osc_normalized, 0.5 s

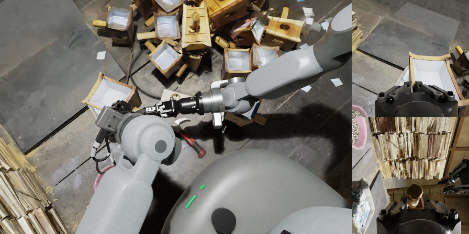R 470 -59 249, 63 77 -7, 3 6 100, 28. L 527 5 302, 62 5 -79, 26 -95 15, 9. Camera 262 9 1012, 15 -17 -97, -74 -68 0

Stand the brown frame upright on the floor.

[0.038, 0.052, 0.008, 0.082, -0.077, -0.035, -0.14, 0.033, 0.028, 0.033, 0.077, -0.069, -0.035, 1.00]
